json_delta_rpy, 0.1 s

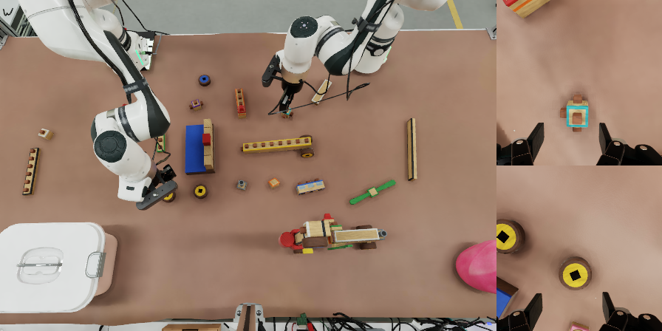R 590 -291 79, -1 -3 -100, 60 -80 2, 72. L 259 163 78, 1 0 -100, -90 43 -1, 65. Camera 830 28 933, -35 -2 -94, 0 100 -2

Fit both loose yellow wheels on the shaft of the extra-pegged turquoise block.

{"right": {"position": {"x": -0.1, "y": -0.2, "z": -0.8}}, "left": {"grip": 0.72}}
